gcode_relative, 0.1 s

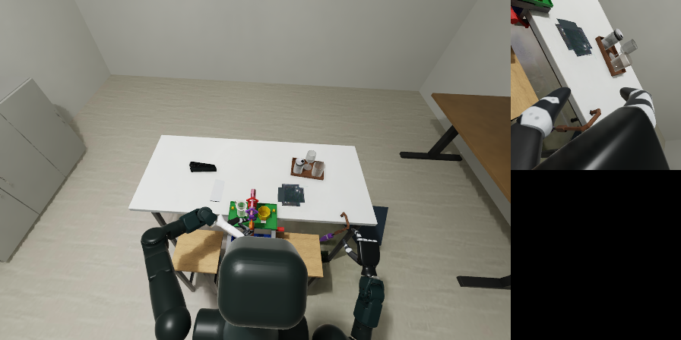R 393 -379 205, 84 39 -38, 53 -43 73, 52, tips 10 62 189, 26 129 188, 7 87 132, -14 98 127, -34 112 121. L 441 49 96, 54 -72 -43, -84 -50 -22, 49, tips 9 93 188, -1 145 196, 15 94 146, 37 102 140, 57 114 132. Camera -41 1 1134, 62 4 -78, 10 -99 2

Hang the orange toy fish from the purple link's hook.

T1 G91 G1 X0.0 Y0.0 Z0.0 A0.0 B0.0 C0.0 S54.3
T2 G91 G1 X-4.6 Y5.7 Z4.7 A0.0 B0.0 C0.0 S54.2
